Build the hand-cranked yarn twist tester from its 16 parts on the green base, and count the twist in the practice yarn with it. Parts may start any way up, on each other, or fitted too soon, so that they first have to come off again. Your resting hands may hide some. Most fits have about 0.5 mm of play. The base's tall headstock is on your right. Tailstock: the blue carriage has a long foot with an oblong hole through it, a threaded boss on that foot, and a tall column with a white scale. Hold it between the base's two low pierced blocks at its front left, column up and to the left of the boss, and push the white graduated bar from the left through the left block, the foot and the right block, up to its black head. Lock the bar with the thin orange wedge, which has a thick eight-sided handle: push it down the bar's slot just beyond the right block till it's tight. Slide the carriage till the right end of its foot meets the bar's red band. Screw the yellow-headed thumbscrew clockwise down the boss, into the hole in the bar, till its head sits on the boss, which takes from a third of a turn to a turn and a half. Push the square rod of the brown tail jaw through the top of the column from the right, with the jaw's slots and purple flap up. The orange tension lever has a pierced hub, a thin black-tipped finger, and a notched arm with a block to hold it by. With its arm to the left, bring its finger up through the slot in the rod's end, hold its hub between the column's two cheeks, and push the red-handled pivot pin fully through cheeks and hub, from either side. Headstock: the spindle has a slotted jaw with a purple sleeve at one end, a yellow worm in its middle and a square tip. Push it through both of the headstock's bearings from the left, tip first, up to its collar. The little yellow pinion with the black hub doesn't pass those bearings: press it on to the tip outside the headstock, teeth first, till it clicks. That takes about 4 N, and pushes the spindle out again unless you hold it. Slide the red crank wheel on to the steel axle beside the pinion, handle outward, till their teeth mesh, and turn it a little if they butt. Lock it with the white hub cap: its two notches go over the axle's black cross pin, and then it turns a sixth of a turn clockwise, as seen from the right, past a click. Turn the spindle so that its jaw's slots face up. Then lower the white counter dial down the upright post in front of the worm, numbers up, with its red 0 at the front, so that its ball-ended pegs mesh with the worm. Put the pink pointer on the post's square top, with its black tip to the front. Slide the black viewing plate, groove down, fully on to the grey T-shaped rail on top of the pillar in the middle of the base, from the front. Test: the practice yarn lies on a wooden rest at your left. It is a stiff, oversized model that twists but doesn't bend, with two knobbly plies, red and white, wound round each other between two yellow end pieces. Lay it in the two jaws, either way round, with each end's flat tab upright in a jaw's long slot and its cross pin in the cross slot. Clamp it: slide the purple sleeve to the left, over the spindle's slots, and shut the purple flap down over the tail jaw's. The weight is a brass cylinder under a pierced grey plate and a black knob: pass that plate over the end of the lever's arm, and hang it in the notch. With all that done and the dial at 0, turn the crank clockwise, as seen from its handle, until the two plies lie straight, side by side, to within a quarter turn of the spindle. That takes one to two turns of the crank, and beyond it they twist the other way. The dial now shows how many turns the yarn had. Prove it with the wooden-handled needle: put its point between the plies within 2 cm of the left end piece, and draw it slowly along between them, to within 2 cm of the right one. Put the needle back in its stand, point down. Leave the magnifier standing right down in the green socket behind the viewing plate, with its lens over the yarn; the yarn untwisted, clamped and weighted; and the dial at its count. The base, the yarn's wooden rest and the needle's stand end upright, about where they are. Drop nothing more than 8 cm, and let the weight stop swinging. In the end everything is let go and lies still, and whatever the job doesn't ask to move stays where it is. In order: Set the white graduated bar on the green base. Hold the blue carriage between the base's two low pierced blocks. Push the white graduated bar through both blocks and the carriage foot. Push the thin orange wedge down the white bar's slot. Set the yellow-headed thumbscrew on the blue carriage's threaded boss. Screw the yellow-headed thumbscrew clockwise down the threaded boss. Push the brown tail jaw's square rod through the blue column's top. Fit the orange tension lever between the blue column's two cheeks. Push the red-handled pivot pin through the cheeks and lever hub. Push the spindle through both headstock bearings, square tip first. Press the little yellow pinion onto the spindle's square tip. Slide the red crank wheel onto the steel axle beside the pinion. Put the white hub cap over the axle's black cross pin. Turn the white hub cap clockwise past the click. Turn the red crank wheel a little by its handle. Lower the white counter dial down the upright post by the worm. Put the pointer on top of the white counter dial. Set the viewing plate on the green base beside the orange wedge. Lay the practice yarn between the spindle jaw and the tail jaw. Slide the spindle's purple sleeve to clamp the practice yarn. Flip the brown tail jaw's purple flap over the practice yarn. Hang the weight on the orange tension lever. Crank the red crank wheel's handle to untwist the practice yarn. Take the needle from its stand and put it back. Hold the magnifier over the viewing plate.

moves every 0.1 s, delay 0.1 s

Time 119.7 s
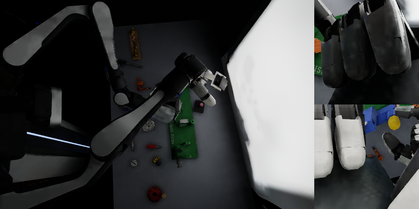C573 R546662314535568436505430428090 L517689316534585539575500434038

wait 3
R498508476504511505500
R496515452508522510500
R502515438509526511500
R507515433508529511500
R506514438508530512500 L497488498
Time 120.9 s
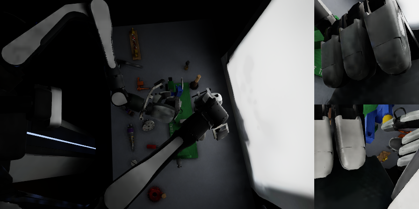C573 R541671283468583454470445422090 L516681315532585543579501439038

R501519428508529511500 L499492492497473500500
R503513446504518506500 L501499491498470500500
R504506469500507501500 L502501492499470500500
R501502491 L503502494499470500500
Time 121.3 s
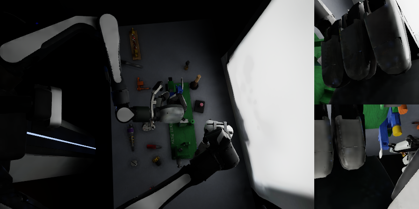C573 R541677263447581474453447430090 L516678315514586550596500472038

R499500504 L503504495499469500500
R499500503 L503505496499468500500
L504506497500469500500
L504511499500470500500
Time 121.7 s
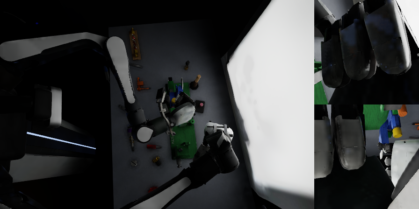C573 R541677262447581475453447429090 L517679315492586550599501515038

L502516501500471500500
L501510500500483500500
L500504498500494500500
L500500498
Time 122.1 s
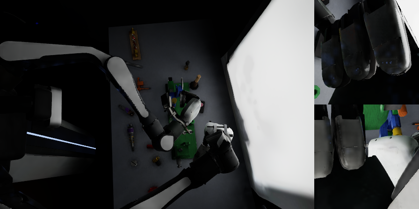C573 R541677263447581475453447429090 L518684316477586545590501544038

hold
hold
hold
L499505501
L499508502
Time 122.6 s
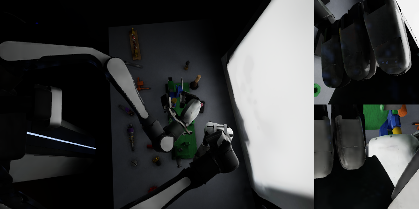C573 R541677263447581475453447429090 L518684315477586545590501544038

L498510502
L499507501
L499506500
L500506500
